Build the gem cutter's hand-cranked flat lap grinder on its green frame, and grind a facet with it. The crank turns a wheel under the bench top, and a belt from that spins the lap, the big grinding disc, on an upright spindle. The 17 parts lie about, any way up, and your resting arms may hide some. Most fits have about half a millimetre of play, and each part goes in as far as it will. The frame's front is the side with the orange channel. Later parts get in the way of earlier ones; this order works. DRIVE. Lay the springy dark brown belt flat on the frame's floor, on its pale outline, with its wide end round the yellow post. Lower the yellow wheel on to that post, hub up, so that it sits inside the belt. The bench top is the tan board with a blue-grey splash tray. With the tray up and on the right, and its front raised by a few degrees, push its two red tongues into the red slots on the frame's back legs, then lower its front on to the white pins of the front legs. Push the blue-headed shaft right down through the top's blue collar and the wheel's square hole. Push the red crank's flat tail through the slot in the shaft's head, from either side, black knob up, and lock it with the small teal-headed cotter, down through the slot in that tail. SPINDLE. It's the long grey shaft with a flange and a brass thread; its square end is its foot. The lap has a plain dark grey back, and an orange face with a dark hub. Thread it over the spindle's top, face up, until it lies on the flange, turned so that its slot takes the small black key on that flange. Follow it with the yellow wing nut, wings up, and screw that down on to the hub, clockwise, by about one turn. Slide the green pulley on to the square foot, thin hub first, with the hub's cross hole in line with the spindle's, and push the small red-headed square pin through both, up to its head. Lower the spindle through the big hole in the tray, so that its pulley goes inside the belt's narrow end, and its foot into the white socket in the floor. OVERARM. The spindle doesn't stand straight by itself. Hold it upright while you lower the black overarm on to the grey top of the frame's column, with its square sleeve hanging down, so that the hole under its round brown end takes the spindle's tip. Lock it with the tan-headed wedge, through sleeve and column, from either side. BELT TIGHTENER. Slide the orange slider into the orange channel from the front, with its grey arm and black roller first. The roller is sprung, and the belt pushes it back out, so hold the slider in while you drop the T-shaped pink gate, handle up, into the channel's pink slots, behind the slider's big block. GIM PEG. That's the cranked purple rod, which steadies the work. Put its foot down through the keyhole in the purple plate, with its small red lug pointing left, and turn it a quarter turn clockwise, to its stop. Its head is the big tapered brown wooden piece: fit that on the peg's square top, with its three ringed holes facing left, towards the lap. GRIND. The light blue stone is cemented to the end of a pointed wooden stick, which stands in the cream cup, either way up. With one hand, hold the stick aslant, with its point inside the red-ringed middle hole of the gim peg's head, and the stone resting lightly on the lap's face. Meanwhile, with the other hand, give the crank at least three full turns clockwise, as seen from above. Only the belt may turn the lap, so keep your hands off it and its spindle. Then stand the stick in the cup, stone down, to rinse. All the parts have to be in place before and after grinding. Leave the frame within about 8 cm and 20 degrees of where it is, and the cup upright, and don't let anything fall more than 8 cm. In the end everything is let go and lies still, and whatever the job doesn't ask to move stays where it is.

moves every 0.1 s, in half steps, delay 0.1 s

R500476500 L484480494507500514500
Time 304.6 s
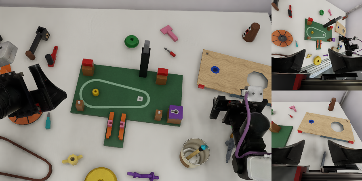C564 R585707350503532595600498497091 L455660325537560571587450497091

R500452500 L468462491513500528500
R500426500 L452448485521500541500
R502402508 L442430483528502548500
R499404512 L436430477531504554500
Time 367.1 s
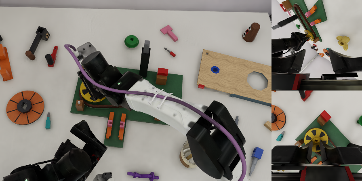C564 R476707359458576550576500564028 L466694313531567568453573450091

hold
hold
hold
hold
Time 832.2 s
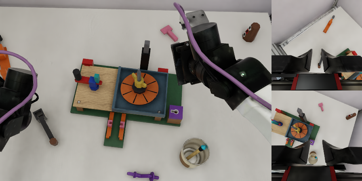C564 R541661351489574567595489528048 L421672328434552553560495580037

R410504534520498506500 L441452458489482502500
R421504529518498505500 L451460465489486502500
R420508526517500507500 L471480471489492502500
R422508523517500507500 L486504478486500503500
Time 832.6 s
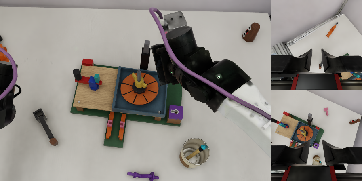C564 R529663353485570570594488532048 L413663325429552547552494585037

R410508519519498508500 L494514484486502503500
R421510517516500506500 L493512488487502501500
R421514514514500507500 L495512489489502502500
R420514512516500508500 L495510489490502501500
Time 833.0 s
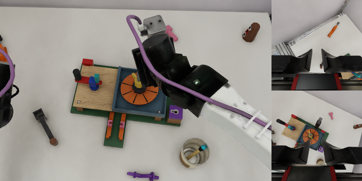C564 R517666353481566572592487536048 L413663323428553546552496585037

R411514508518500509500 L497510493490502501500
R423510507515500510500 L499508494493502500500
R423518504513500509500 L501508498
R422520501513502509500 L504506501
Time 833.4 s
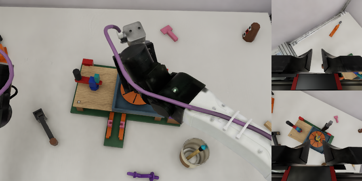C564 R506668352476563574591488539048 L412664322428553544552500585037

R414522496515500510500 L503506502
R422520494513500509500 L503504502
R423520492512500511500 L502504501
R426522492514502512500
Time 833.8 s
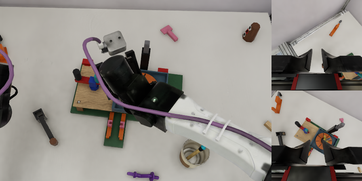C564 R494671349472560575590488543048 L412664322428554544553500585037

R418526486513500513500
R428526488512500511500
R430530482509500511500
R431532481509502511500
